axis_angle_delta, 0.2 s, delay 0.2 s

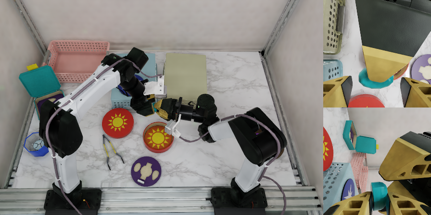R 295 0 185, 21 98 -2, 1 2 100, 16. L 297 15 191, -11 -51 -86, -99 3 11, 52. Camera -170 -2 969, 51 -2 -86, -1 -100 1

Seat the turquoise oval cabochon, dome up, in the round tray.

right gripper: 0.0
left position: 0.0 -0.1 -0.2; rotation: -0.12 0.72 -0.68 0.6; gripper: 5.2
